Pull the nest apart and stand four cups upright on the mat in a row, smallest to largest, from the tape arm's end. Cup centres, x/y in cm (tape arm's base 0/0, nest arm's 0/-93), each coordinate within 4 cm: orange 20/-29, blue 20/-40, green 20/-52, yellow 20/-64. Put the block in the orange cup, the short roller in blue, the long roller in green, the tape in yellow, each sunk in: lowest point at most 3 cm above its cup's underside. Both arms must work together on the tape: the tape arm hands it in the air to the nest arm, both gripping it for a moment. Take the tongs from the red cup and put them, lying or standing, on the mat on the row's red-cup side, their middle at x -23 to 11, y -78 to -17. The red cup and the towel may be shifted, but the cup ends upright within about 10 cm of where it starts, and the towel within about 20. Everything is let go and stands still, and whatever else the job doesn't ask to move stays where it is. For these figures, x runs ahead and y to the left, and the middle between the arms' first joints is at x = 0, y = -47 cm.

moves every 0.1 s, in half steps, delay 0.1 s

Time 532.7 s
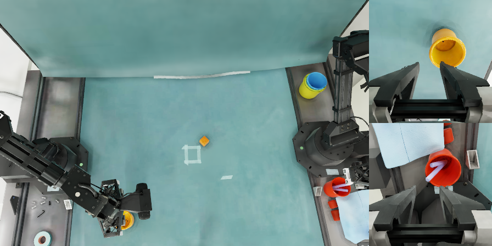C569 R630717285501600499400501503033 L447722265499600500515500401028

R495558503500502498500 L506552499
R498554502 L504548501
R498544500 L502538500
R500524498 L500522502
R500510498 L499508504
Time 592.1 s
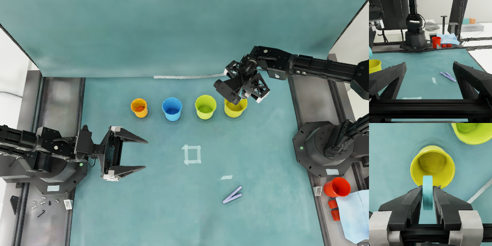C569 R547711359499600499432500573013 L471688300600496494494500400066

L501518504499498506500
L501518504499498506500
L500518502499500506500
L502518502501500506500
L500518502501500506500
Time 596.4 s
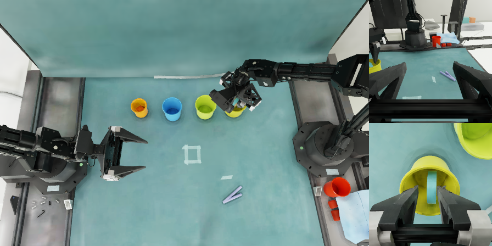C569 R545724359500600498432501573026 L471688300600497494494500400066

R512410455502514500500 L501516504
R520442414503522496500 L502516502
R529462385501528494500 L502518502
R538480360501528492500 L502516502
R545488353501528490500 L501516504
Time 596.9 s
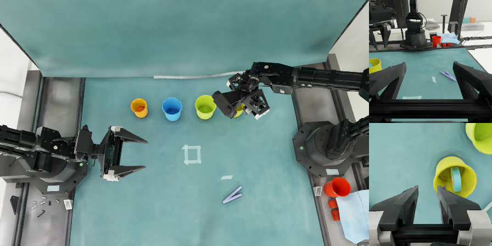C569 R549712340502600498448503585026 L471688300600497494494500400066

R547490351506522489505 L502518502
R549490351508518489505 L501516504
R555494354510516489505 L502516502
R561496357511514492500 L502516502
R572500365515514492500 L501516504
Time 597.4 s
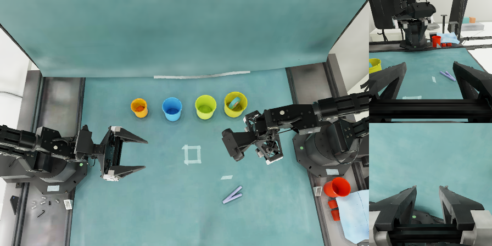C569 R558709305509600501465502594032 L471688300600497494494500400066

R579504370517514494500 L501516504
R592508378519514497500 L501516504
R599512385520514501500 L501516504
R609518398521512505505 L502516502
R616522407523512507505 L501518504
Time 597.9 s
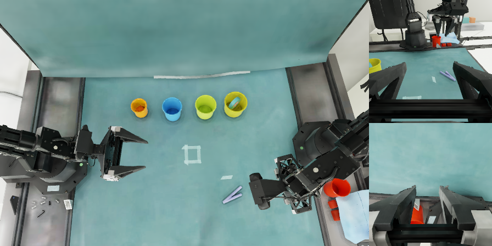C569 R575710278510599510479492597033 L471688300600497494494500400066

R624530421525510510505 L501518504
R629534431522508513500 L502516502
R631534444520504517500 L501516504
R632534450517504521500 L501516504
R619538458513504522500 L502516502
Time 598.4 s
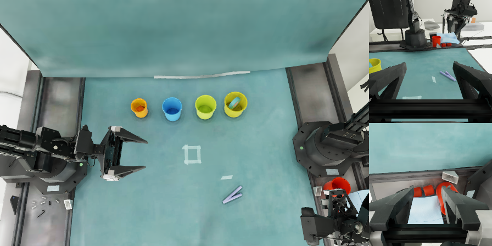C569 R608716260502597525492475596038 L471688300600497494494500400066

R606540467509504521500 L501518504
R569554486506502517500 L501516504
R538566501503502510500 L501518504
R510560512503502507500 L501516504
R497552520503500505500 L501516504
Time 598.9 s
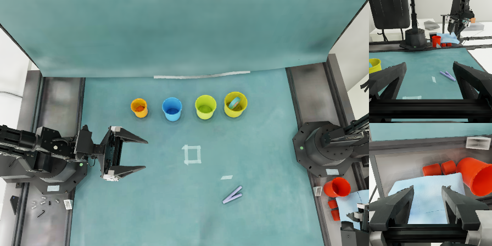C569 R624727254494596527497473596038 L471688300600497494494500400066

R493532519 L501516504
R495518518 L501516504
R496508516 L501516504
R494506513 L501516504
R494506515506500503500 L502516502
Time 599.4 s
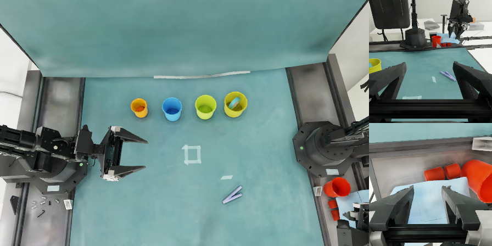C569 R624731255494596527497473596038 L471689300600497494494500400066

R494506515506500503500 L502516502
R492506513 L502516502
R494504513 L502514502
R494506513 L502512502
R494506513 L502514502
R494504513 L501514504
R494504513 L502514502
R494504513 L502512502
R494504513 L502512502
R494504513 L501512504
R494504511 L499512504
R497504508 L502512502
R497502504 L502512502
L502512502
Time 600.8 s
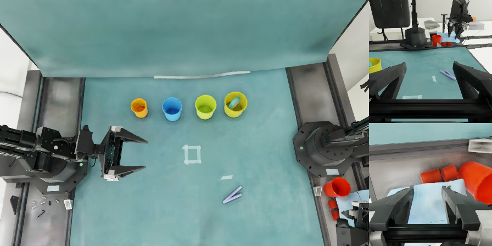C569 R623731257493595529497471596038 L471689300600497494494500400066

L501512504
L501512504
L502512502
L500512502
L502512502
L500512502
R500498502501492496500 L500512502
R499498504499486494500 L502514500
R499492508498470486500 L500512502
R497488508497460481500 L500512502
R495482507493450477500 L500512500
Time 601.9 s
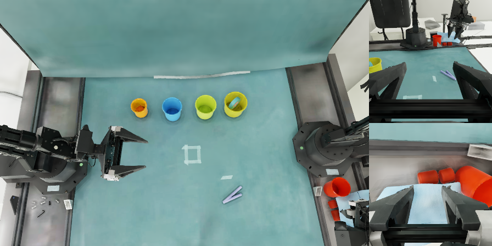C569 R623731258494595529483470594038 L471689300600497495495500400066

R493480509492444475500 L500512500
R495480509492440473500 L500512500
R494480511492440473500 L502514502
R494480511490440474500 L502512500
R494480511490440474500 L500512500
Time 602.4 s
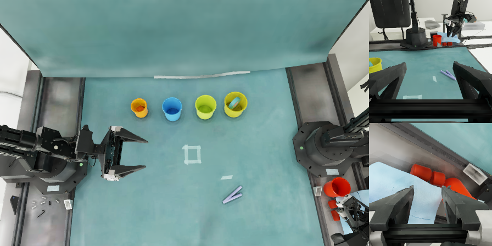C569 R622727262500597524433482572038 L471689300600497495495500400066

R497482510487440476500 L500512500
R497482508487440478500 L502510500
R497484508487442478500 L500512500
R497488510487444480500 L500512500
R497492510487446480500 L500512500
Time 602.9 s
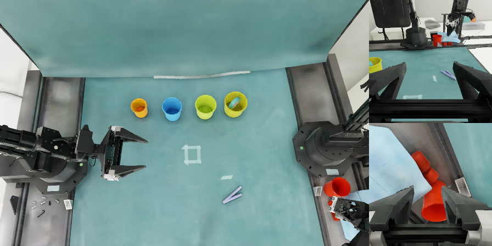C569 R621725264505598520407498536038 L471689301600498495495500400066

R497494508484446482500 L500512500
R499500508484450482496 L500512500
R499502508484452484500 L500512500
R501514508488460486500 L502510500
R503524507490466488500 L500512500
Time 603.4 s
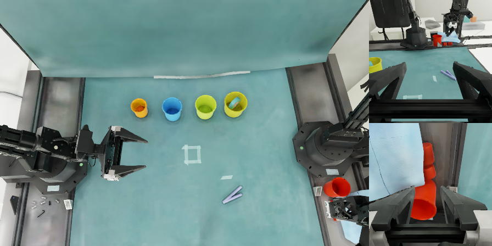C569 R620725268511598515401512494035 L471689301600498495495500400066

R505532505491482493500 L500512500
R506536503495492495500 L500512500
R504526499 L500512500
R504514499 L500512500
R503504496 L502510500
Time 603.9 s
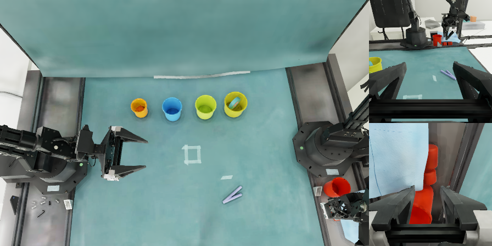C569 R620731269512598513403515481035 L471689301600498495495500400066

R501502496 L502510500
L500510502
R503502496 L500506500
R503502496 L500508502
R503500496 L500508500
L500508502
L500508502
L500508502
L500508502
L500508502
L500508502
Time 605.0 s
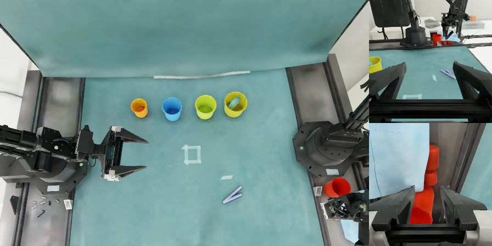C569 R621731269513598512403515481035 L471689300600498494494500400066

L500506502
L500508502
L500508500
L500508502
L500508500
L500508502
L500506502
L500508500
L502508502
L500508502
L500506502
R496510499507498511500 L500508500
R488520498513494520500 L502506502
R487524494516490527500 L500508502
R487522490516488529500 L500508500
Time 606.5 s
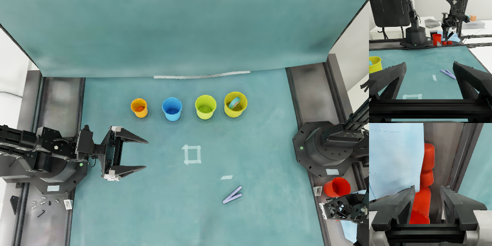C569 R619734269504598519402508481035 L471689300600498495495500400066

R491522493509490520500 L500508500
R496524497503494508500 L500508502
R502518498 L500508500
R508512503 L500510500
R515512508500500502505 L500508500
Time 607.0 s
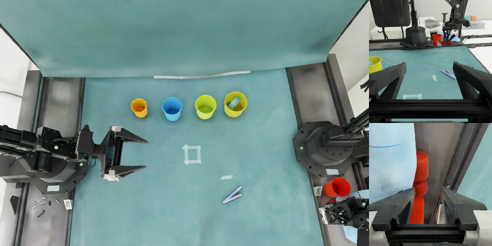C569 R618738269496597523403502478035 L471689300600498495495500400066

R521512511502498502505 L500506500
R522516513502498502506 L500506502
R524516514 L500508502
R514522512 L500508502
R508528513 L500508502
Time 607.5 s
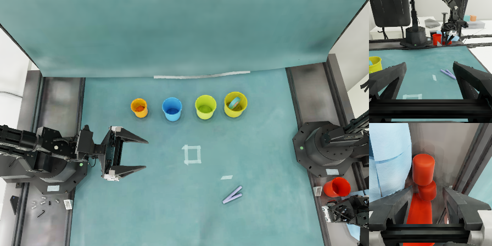C569 R622741270495597523403501477042 L471689300600498495495500400066

R505522511 L500508502
R505512511 L500506502
R505506509 L500508502
R505504509 L500506502
R505504509 L500508500
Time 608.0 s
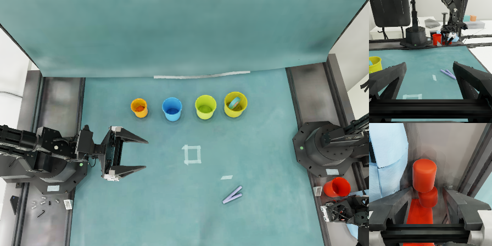C569 R622744270495597522403500477042 L471690300600499494494500400066

R505504509 L500506502
R505502509 L502504502
R505502509 L502506500
R505502509 L502508502
R505502509 L502504502
R505502509
R505502509
R505502509
R502500516
R499500522 L500504502
R499500522
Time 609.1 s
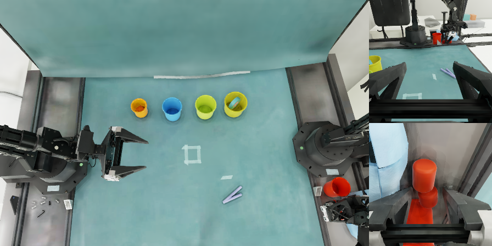C569 R622744270495597522403500477042 L471690300600499495495500400066

R501500518
R502498514502500500460
R502500512502498500460
R501498508502498500473
R501498504500498500479
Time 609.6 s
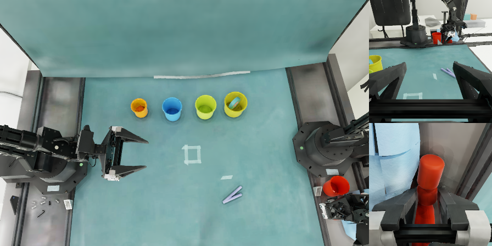C569 R621744272496597523402501478023 L471690301600499495495500400066

R501498504500498500479
R501498504500498500479
R502484500
R500468498
R502440488
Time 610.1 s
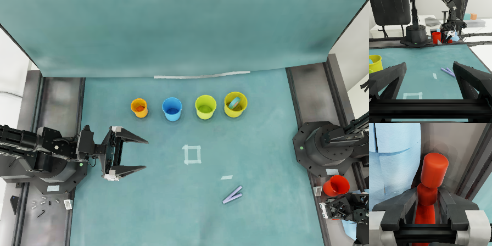C569 R621743273496597524403501478023 L471690301600499495495500400066

R501420476
R500416474
R499420476
R499434480
R499448482
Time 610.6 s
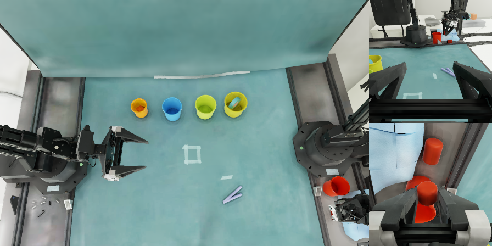C569 R622727270495597525403501477023 L471690301600499495495500400066

R500468486
R499482490
R499490490
R499492492
R499490492
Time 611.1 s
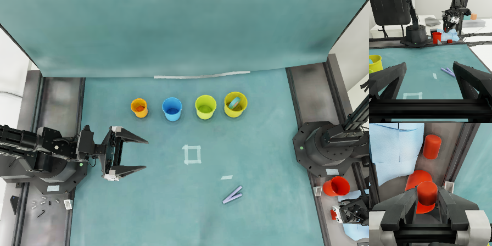C569 R622724269495597525403501477023 L471690301600499495495500400066

R499490492
R499492492
R499492490
R499492492
R499492492
R499492492
R499492492
R499492492
R499492492
R499492490
R499492492
R499492492
R499492492
R499492492
R499492492
R499494494
R501496496
R498498498
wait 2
R486490496498508502490
R475482492498516502490
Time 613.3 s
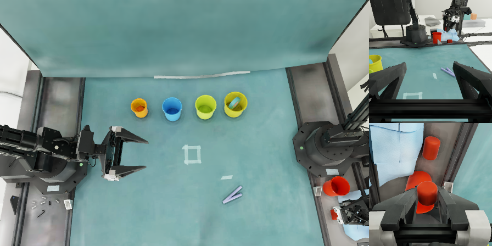C569 R621723268496597523403501478023 L471690301600499495495500400066

R450464483496532501490
R428454480494546501490
R401446484492558501490
R386446492492566503490
R378458509492570503490
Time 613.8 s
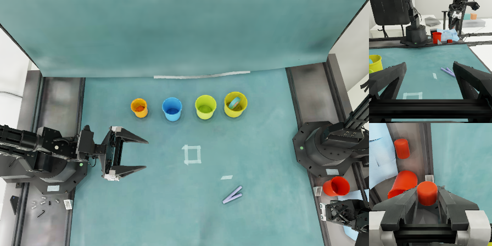C569 R606715265501598520400500507023 L471690301600499495495500400066

R378472523491570505490
R377480539491570505490
R378484547491570507490
R374486559491570507490
R373490567491570507490
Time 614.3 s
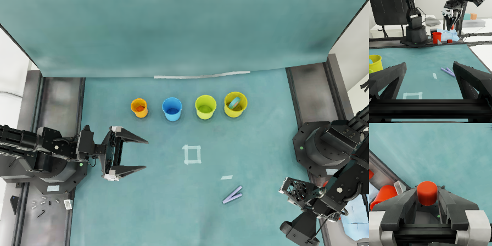C569 R579709273506599511418499557023 L471690301600499495495500400066

R372492579493568507490
R373494585495566509490
R376494591495562509490
R377496596495558509490
R380496602495556509490
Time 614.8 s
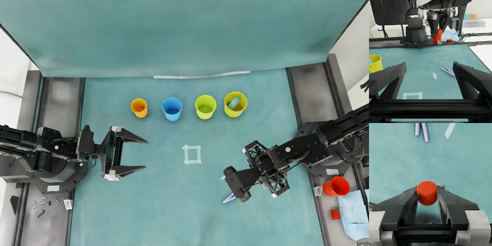C569 R548706294503600503459498591023 L471690301600499495495500400066

R384496605496552512490
R384496607496548512490
R386498607496544512490
R385498609498540512490
R385496609498536512490
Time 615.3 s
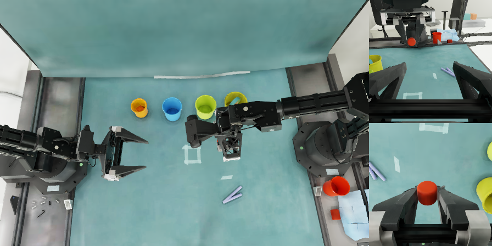C569 R526705316497600501491499600023 L471690301600499495495500400066

R385494609498534514490
R387494611500532514490
R387492611500528512490
R390492608500526512490
R401496597500522512490
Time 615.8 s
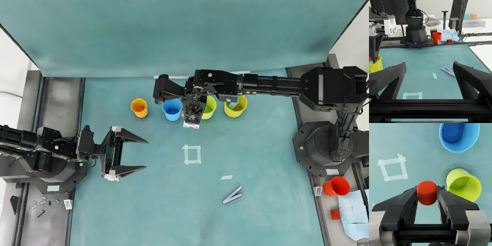C569 R501705341489599502514499599023 L471690301600499495495500400066

R411498586500520512490
R435522561501514510490
R456542538501510506490
R474542514501504506490
R484534502
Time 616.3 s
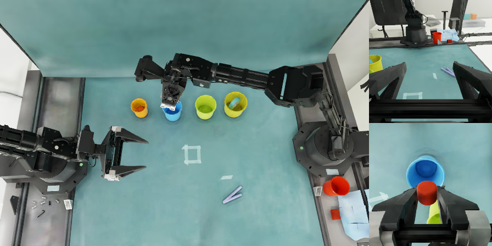C569 R486712357485599504525500597023 L471690301600499495495500400066

R492514501
R498504500
R501498496
R499496496
R501496496
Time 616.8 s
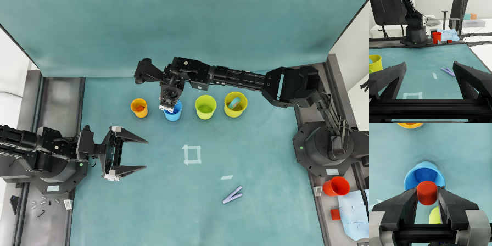C569 R485716357484599505525500597023 L471690301600499495495500400066

R500494498
R500494498
R498492498
R498492498
R500492498
R498492498
R498492498
R500492498
R498492498
R500492498
R500492498
R500492498
R498490500
R500488500
R498490498
R498490498
R498488500
R498490500
R498488500
R498490498
R501508492
R502522486
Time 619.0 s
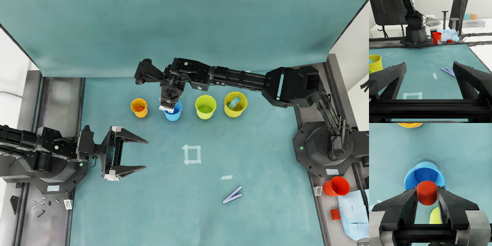C569 R485717357484599504526500597023 L471690301600499495495500400066

R504544486
R504556488
R500550488
R497546492
R497532492
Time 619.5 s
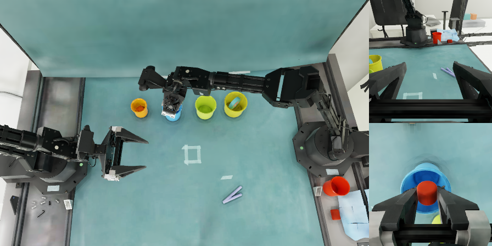C569 R486726356482598505526500596023 L471690301600499495495500400066

R499524492
R501522492499498496514
R501520492499498496507
R501518492
R501516494
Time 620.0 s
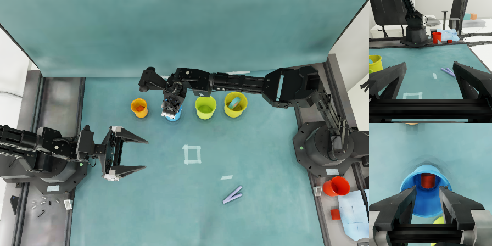C569 R486727356481598505526500596030 L471690301600499495495500400066

R501518492
R501516492
R501514494
R501496494
R501478494
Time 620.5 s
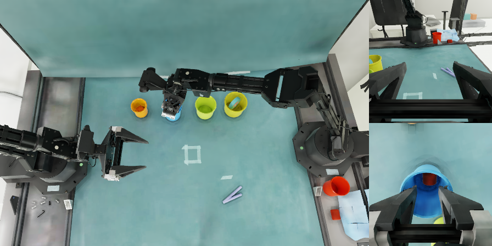C569 R486728356482598505526500596030 L471690301600499495495500400066

R501442492
R497406492
R512400475499502504500
R524404461499508506500
R557436429498512502500
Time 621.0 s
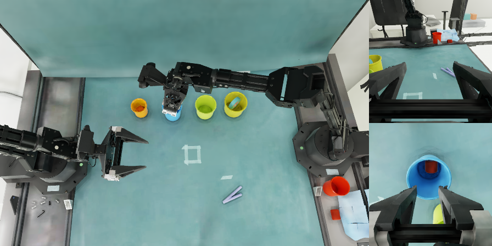C569 R488717354485599503528501596030 L471690301600499495495500400066

R582466407496514499500
R596480390496514499500
R603486385496514499500
R609488388496512497500
R611492390496512497500
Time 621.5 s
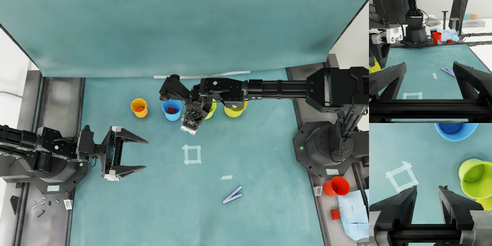C569 R507710333486599501541505591030 L471690301600499495495500400066

R609494390497508495505
R609498390497506495505
R611500389497502493500
R611500390499498494500
R612504393499494492500
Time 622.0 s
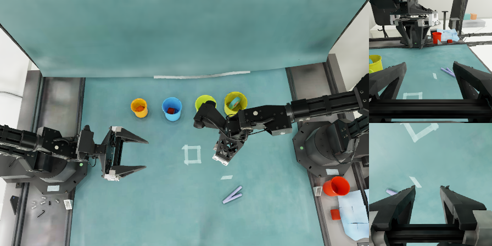C569 R531708308488599498548507588034 L471690301600499495495500400066

R616506395499492492500
R619510400501488492500
R623512404503486492500
R630518413503482490505
R633520420505480491505
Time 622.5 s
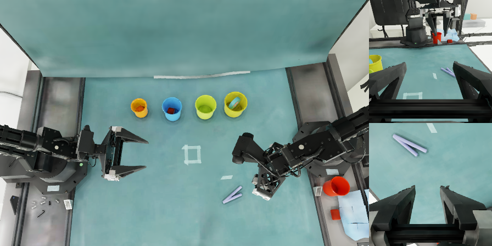C569 R560707282492600495542508591036 L471690301600499495495500400066

R637526429505474491505
R639530435507472491500
R641532445509468491500
R644536452511466493500
R647540462511462495500
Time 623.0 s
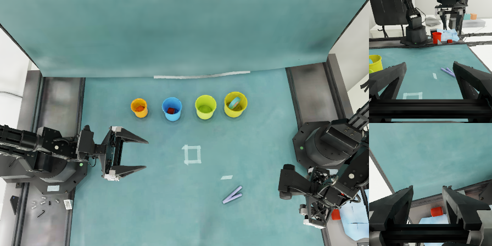C569 R591711267497600495524506597041 L471690301600499495495500400066

R646544468510460497500
R632548478510460499500
R621556487512464500500
R583572496512474500500
R552586503512484502500
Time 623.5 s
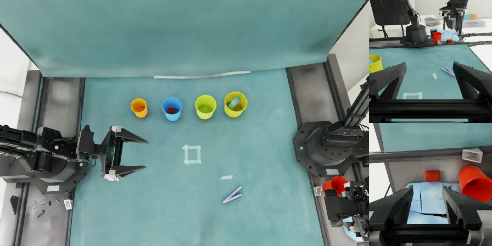C569 R618718260500600496499504600041 L471690301600499495495500400066

R519578507510494501500
R507566509510496503500
R498544512508498501500
R498528512508498501500
R498520514510498501500
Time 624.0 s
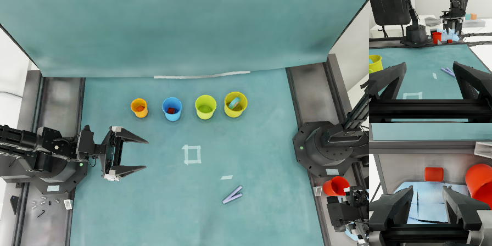C569 R623729259500600497495503600041 L471690301600499495495500400066

R498518514510498501500
R496518512510498501500
R498516512510498501500
R499516510508498501500
R498516512510498501500
R496516512508498501500
R496516512510498501500
R496516514510498501500
R498516512508498501500
R498516512508498501500
R498516512510498501500
R496516512510498503500
R498516512510498501500
R499514510508498501500
R499516510508498501500
R499516510508498501500
R496514512508498501500
R496514512508498501500
R496516512510498501500
R498516512510498501500
R498516512510496501500
R498514512508498501500
R498530516506500501507
R497546520504502501507
R497568522504502501505
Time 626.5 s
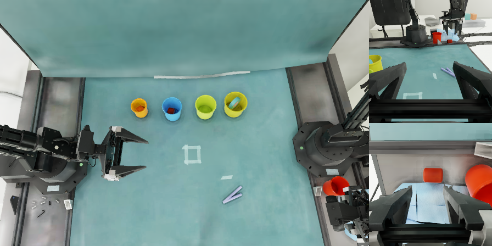C569 R623730260500600496496504600045 L471690301600499495495500400066

R497580520506502501500
R497574518508500501500
R498562516508500501500
R498544516508500501500
R497528518510500501500
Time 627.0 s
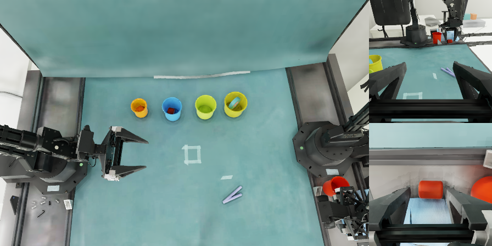C569 R623742260500600494497506600048 L471690301600499495495500400066

R497520518510500501500
R497518520510498501500
R497516520510500501460
R495516518510500501460
R497516518508498501466
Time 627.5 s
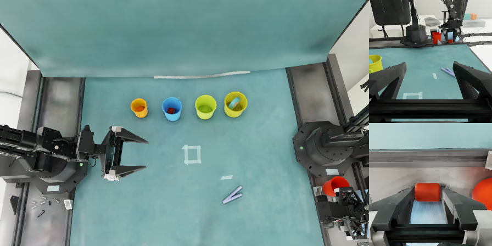C569 R623743260500600494497506600034 L471690301600499495495500400066

R497516518510498501469
R498514516508498501469
R497516518508498501469
R498500516508498501490
R498482514508498501490
R499452510508498501490
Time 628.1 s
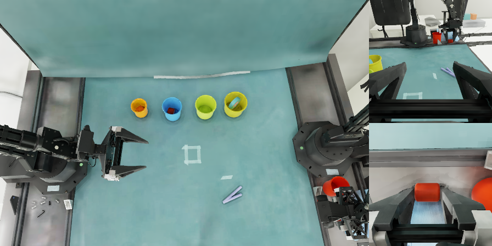C569 R623742261500600495497505600033 L471690301600499495495500400066

R500430500506498501490
R501422496
R501426496506498501490
R500444498506498501490
R500460498506498501490
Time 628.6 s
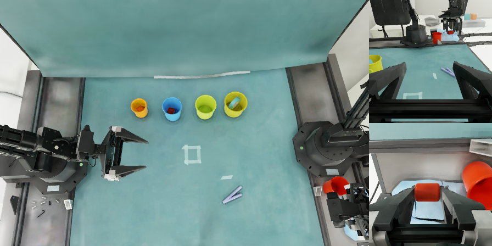C569 R623726261501600496498504600033 L471690301600499495495500400066

R500482498506498503490
R500494498
hold
R500504498
R498506500
